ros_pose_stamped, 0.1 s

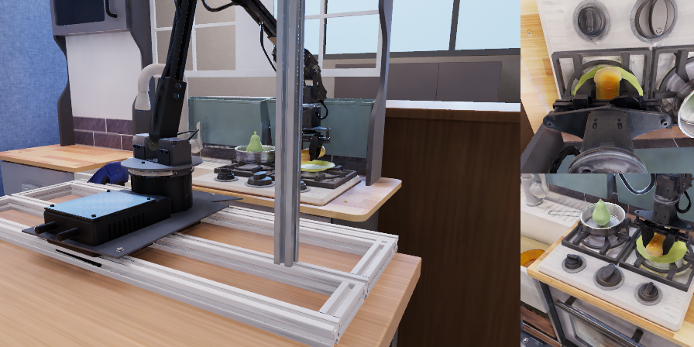R 322 -71 55, 2 0 -100, 4 100 0, 30. Camera -412 -408 191, 84 50 -21, 52 -86 0
pose: {position: {x: 0.3218, y: -0.0713, z: 0.0547}, orientation: {x: 0.021, y: 1.000, z: -0.002, w: 0.009}}
gripper: {position: 0.0296}

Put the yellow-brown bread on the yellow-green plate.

pose: {position: {x: 0.3194, y: -0.0709, z: 0.0453}, orientation: {x: 0.018, y: 1.000, z: -0.005, w: 0.004}}
gripper: {position: 0.0216}
